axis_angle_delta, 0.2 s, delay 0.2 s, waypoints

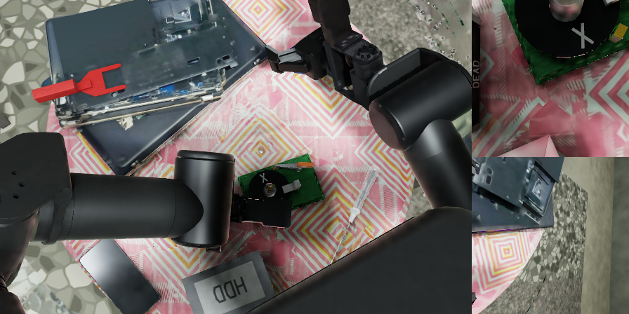R 464 -217 150, 80 14 -59, 17 -99 -1, 107. L 241 39 1, 0 0 -100, -86 52 0, 95. Camera 153 42 910, 19 -9 -98, -44 -90 0

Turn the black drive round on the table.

left position: -0.4 1.4 0.1; rotation: 0.00 0.00 -1.00 14.9; gripper: 8.4
